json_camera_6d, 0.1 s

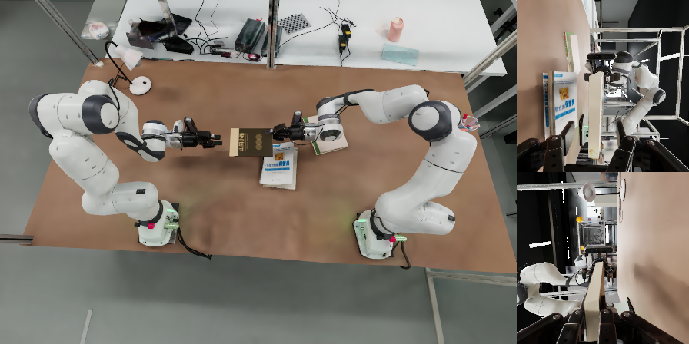R 42 -190 1141, -100 3 0, 1 34 94, 16. L -186 -153 1128, 100 1 -1, 0 -34 -94, 56. Camera 1190, 0 -34 -94
{"right": {"position": [0.042, -0.190, 1.141], "rotation": [-0.024, -0.939, 0.342, 0.008, 0.342, 0.940], "gripper": 0.016}, "left": {"position": [-0.186, -0.153, 1.128], "rotation": [0.016, -0.941, 0.339, -0.002, -0.339, -0.941], "gripper": 0.056}}

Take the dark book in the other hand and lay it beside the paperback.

{"right": {"position": [0.043, -0.190, 1.141], "rotation": [-0.024, -0.939, 0.342, 0.009, 0.342, 0.940], "gripper": 0.000}, "left": {"position": [-0.177, -0.152, 1.129], "rotation": [0.015, -0.941, 0.339, -0.004, -0.339, -0.941], "gripper": 0.055}}
